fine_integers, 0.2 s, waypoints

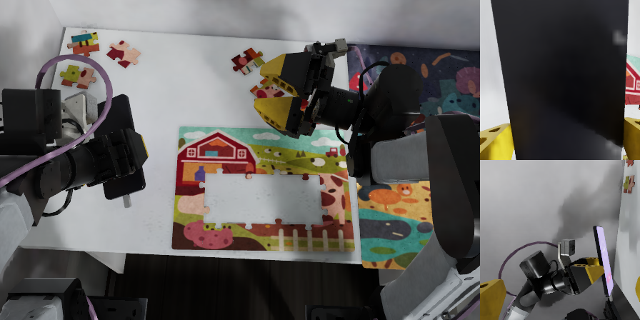R 329 -40 180, 22 98 2, 4 1 -100, 94. L 243 186 95, 49 -31 -82, 17 -88 44, 74. Camera -17 10 730, 39 -3 -92, 4 -100 5
32875,-3996,18026,-15505,1431,-2006,9354,24344,18612,9532,26396,3866,6402,7382

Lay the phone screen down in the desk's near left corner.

32352,-4086,16415,-15649,1849,-1453,9430,23625,20964,8311,28698,2581,5710,6194
